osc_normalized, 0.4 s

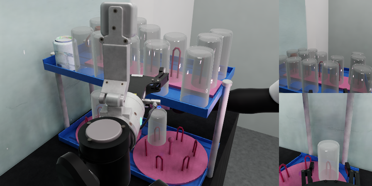R 677 -94 127, 91 42 0, 42 -91 0, 71. L 397 181 421, 34 -94 0, -94 -34 0, 71. Camera 165 589 631, 44 -75 -49, -86 -50 0

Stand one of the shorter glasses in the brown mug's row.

[0.137, 0.061, 0.004, 0.000, 0.000, 0.000, -1.00, 0.000, 0.000, 0.000, 0.000, 0.000, 0.000, -1.00]
